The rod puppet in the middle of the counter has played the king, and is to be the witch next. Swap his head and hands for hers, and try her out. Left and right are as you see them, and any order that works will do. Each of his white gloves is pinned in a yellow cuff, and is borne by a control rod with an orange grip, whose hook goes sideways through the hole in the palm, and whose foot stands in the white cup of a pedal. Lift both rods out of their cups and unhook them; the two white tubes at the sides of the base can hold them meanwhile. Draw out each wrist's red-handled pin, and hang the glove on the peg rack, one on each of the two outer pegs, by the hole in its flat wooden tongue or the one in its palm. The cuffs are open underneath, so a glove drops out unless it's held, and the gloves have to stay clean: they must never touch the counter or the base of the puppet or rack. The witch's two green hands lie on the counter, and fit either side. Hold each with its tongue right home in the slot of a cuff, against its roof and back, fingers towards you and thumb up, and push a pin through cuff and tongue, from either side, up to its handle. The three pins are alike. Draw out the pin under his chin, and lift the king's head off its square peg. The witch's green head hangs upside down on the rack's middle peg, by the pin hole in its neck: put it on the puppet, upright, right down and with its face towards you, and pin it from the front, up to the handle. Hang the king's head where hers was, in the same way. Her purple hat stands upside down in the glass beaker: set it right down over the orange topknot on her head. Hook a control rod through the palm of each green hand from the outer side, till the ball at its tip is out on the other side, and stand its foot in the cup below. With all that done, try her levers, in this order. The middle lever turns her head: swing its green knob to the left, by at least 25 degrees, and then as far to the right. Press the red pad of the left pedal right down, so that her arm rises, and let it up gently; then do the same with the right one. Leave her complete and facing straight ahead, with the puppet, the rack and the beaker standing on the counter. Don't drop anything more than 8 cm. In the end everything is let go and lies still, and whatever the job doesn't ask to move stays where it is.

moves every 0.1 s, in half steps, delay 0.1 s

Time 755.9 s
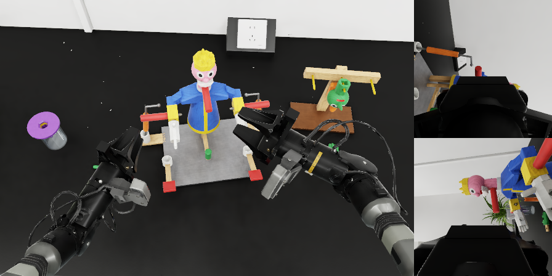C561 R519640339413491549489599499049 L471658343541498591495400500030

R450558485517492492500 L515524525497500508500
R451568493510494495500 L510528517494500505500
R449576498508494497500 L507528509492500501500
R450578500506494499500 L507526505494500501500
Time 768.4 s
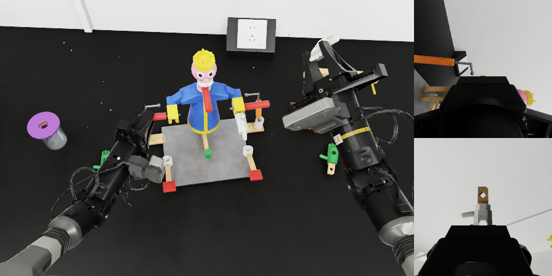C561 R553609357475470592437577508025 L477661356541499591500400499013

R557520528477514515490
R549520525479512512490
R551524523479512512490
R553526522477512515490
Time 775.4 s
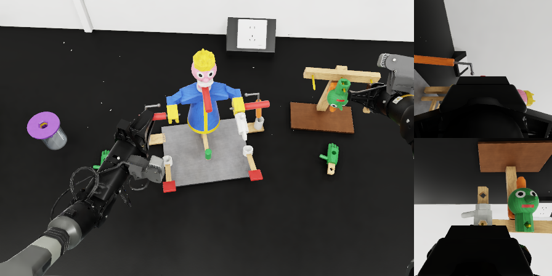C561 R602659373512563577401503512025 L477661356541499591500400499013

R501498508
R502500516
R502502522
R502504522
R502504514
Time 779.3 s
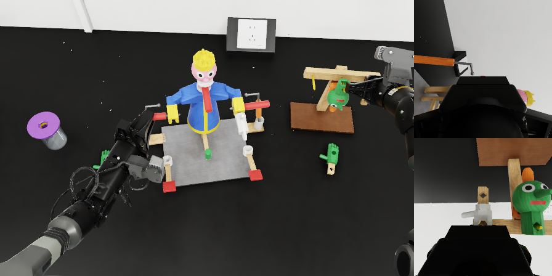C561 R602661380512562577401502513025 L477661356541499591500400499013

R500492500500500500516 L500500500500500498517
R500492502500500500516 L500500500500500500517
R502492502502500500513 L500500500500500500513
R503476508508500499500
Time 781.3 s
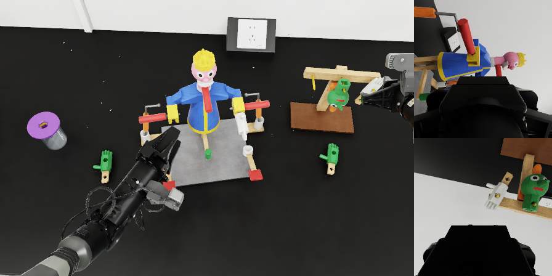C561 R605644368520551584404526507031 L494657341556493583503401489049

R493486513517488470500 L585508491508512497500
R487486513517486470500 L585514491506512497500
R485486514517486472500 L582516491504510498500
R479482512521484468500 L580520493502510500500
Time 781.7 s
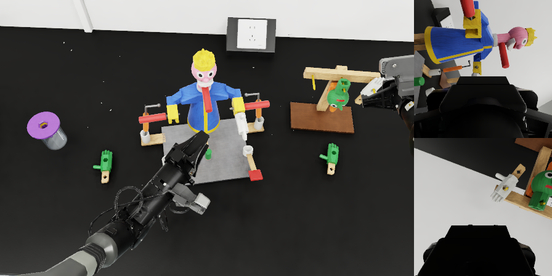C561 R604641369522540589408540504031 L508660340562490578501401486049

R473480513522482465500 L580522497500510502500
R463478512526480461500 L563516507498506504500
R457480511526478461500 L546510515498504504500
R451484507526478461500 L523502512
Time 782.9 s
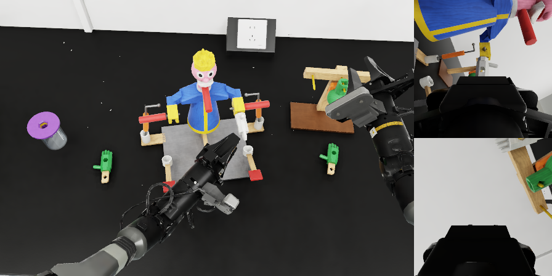C561 R580635369489496599449586498031 L522664341567492574502401487049

R423546476517468470500 L500496500
R425556476515468470500 L498496500
R427568476511470473500 L498496500
R448562484506478483500 L498496500
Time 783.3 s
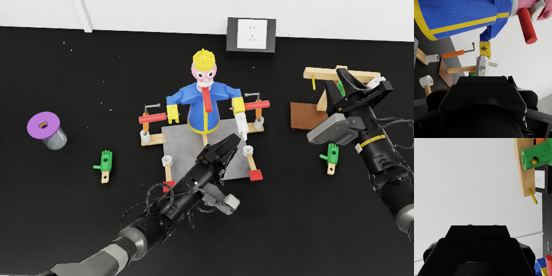C561 R569638365471489595465594500031 L522664341567492574502401487049

R450566483504480483500 L498496500
R450570481504478483500 L498496500
R456566485502482486500
R452572485502480486500
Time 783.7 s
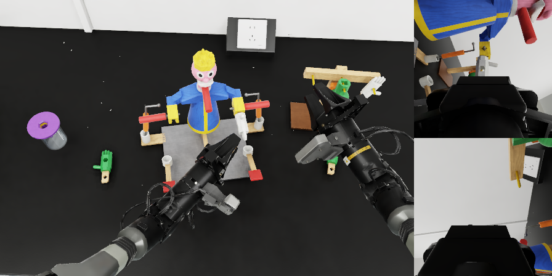C561 R559645360457489589478597501031 L522664341567491574502401487049

R452572487502480486500
R455570489503482488500
R471556495499490494500
R476546499498492496500
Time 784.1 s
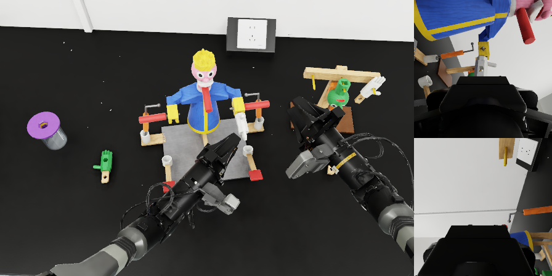C561 R551653357444491583489599504031 L522663341567491574502401486049

R478540502498494496500
R478538504498494496500
R481534506498494496500
R485528508
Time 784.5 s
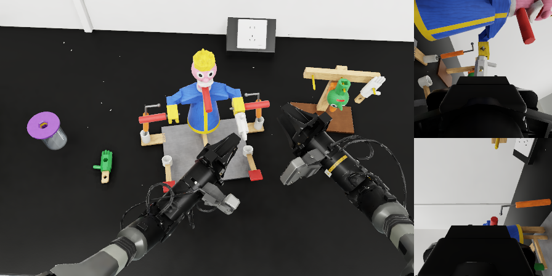C561 R546657356439493579494600504031 L522663341567491574502401486049

R493522509
R493520511496500502500
R491518513498500502500
R489518513498500502500
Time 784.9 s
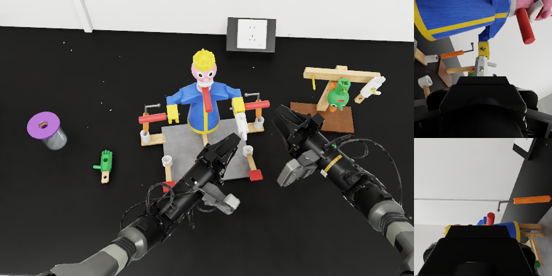C561 R543658356436495577498600505031 L522663341567491574502401486049

R489520513496500502500
R495520513
R501520512494502505500
R505520511495504507500
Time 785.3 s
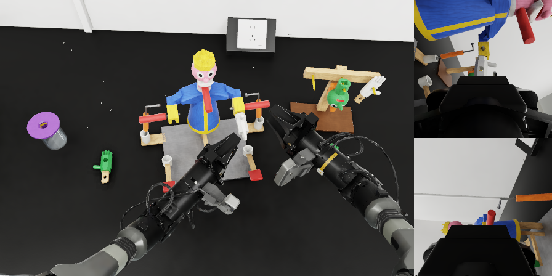C561 R541658356434495575499600506031 L522663341567491574502401486049

R507518511493506507500
R507518511493506507500
R509518511495506507500
R507516511495506507500
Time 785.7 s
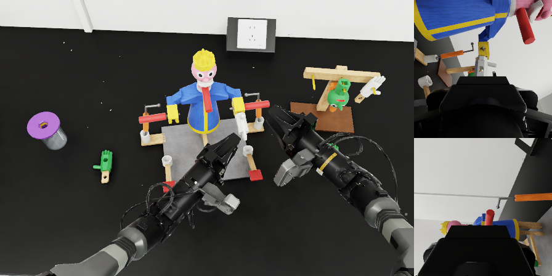C561 R541659356434495575499600506031 L522663341567491574502401486049

R507510507496504504500
R504504504
hold
hold
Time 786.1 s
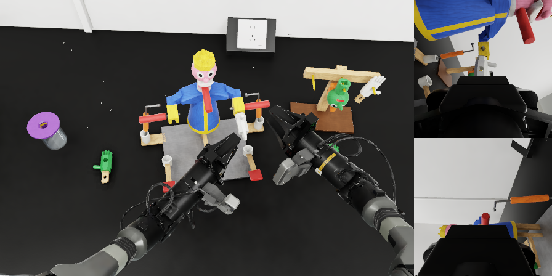C561 R542660357435495576497600504031 L522663341567491574502401486049

R491500509 L509500511
R482500518 L516498520
R484498518 L516496518
R484494518 L518502518
R484494518 L520504518
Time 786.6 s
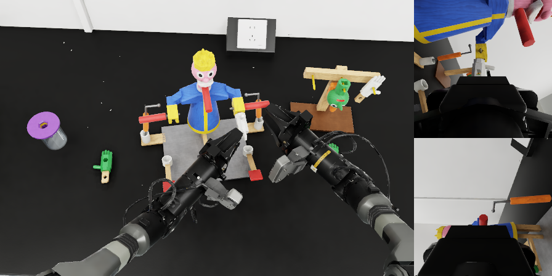C561 R539661359435495576498600504031 L524662344566491574502401486049

R486492520 L522504518
R489494513 L517504510
R491492513 L517504508
R491492513 L521502508
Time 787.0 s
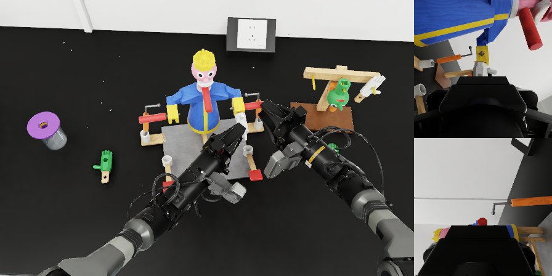C561 R537661362435496576498600504031 L525662347566491575503401486049

R490490515 L521500510
R487490513 L523500508
R491490511 L521500506
R495490509 L518500502
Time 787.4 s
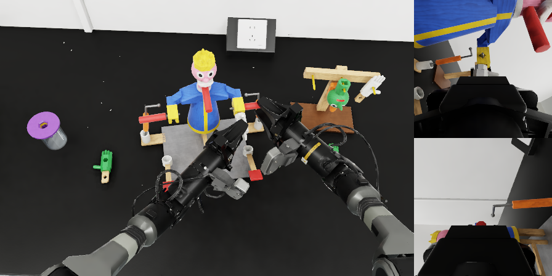C561 R535662364435496576498600504031 L527662349566491575503401486049

R498490504 L514500498
R500490502 L514500496
R500488502 L511500495
R500488502 L511500495
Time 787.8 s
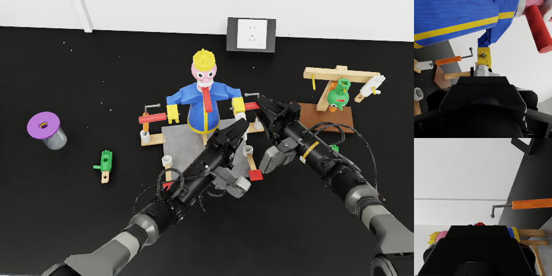C561 R535662365435496576498600503031 L527662349565492575503401487049

R500490502 L511500495
R500492500 L511498495
R500494498 L508498497
R500494498 L504500498
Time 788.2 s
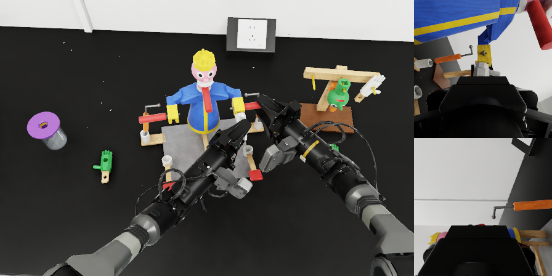C561 R535661365436496576497600503031 L528662349566491574502401487049

R500494498
R500496498
R500496498
hold
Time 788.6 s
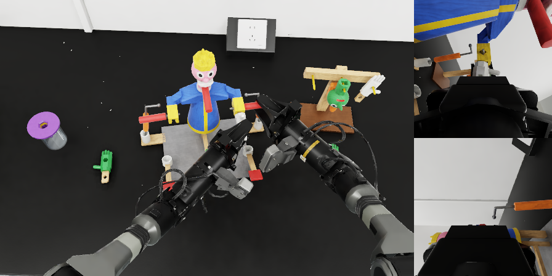C561 R535661365436496576497600503031 L529662349566491574502401487049

hold
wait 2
R498500500
hold
R498500500500500500469 L500500500500498500460
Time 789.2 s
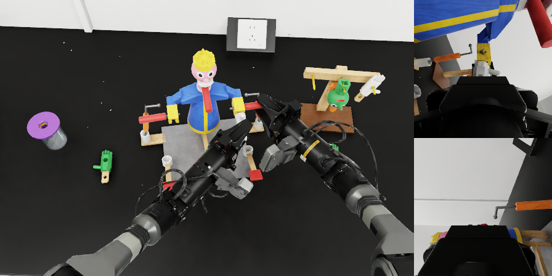C561 R535660365436495576497600504031 L529662349566491574502401487049

R500500500500500500469 L500500500500498500460
R500500500500500500485 L500500500500500500465
R500500500500500502488 L498500500500500500475
R500500500500500502488 L498500500500500500475
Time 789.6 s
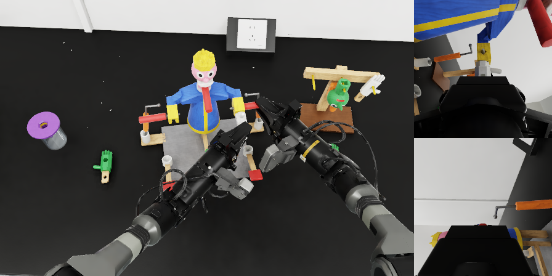C561 R535660365435495576497600504013 L529662349566491574502401487025

R500500500500500500488 L498500500500500500475
R512500503
R521500504
R516500502
R523498504502502500490
R529498505
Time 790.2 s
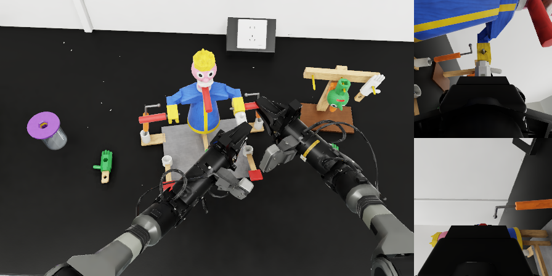C561 R535660365435496576497600503013 L529662349566491574502401487025

R533498504
R533498504
R528498503
R528498503
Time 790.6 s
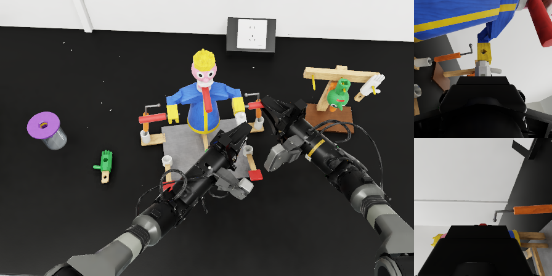C561 R538660365436496577498600504013 L529663349566491574502401487025

R525498503
R518498502
R510498501
R506498501
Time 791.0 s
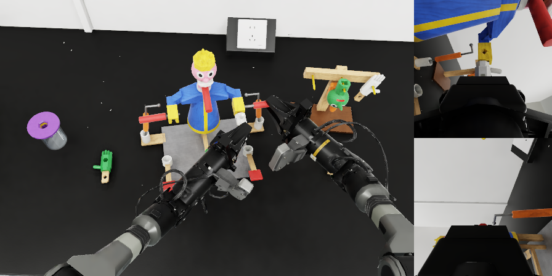C561 R541660366436496577498600504013 L529663349566492574502401487025

R506498501
R506498501
R506500501
R504502502
hold
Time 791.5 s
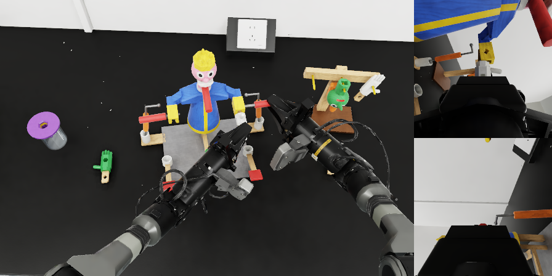C561 R541660366436495577497600505013 L529663349566492574502401487025

hold
hold
hold
hold
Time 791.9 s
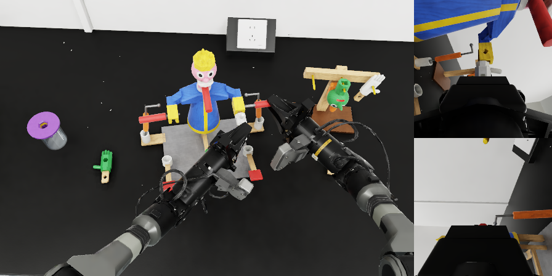C561 R541660366436495577497600504013 L529663349566492574502401487025

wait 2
L502506498
L504516496
L501524494
L503532492
L503536490
L503540490
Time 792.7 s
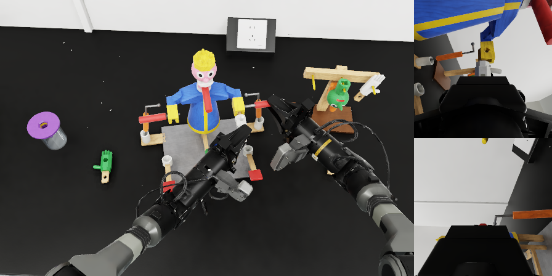C561 R541660366436495577497600504013 L529665348567491574502401486025

L505534473
L508528459
L511520453
L510504465
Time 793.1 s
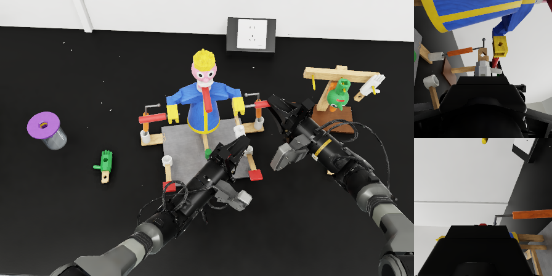C561 R541660366436495577497600504013 L529671344566493575503401488025

R492500497 L508492479
R483498496 L503490492
R481500496 L501494494
R481500496 L501496494
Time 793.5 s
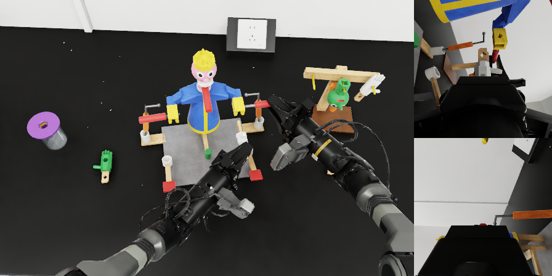C561 R541660366436495577497600505013 L530671341566492574502401488025

R477500494 L501496494
R479502496498502500490 L504496496
R479502496 L504498496
R479502494
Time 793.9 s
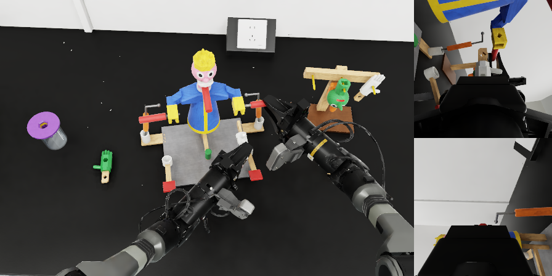C561 R539660366436494576497600505013 L530670341566492574502401487025

R481502494
R481500496
R483500496
R483498496
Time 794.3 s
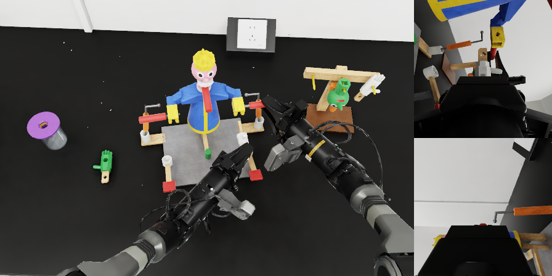C561 R538660366437495577497600505013 L530670340567491574502401487025

R483498496
R483498496
R483498496
R483498496
R485498496
R488498497
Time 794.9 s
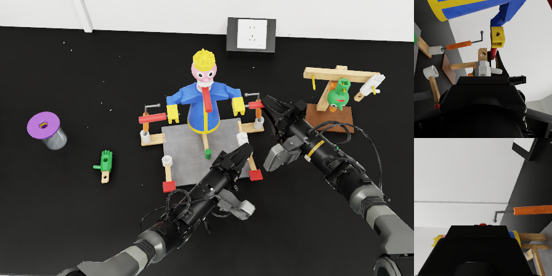C561 R538660365437495578497600504013 L530670340567491574502401487025

R490498497
hold
R510498501
R510498501
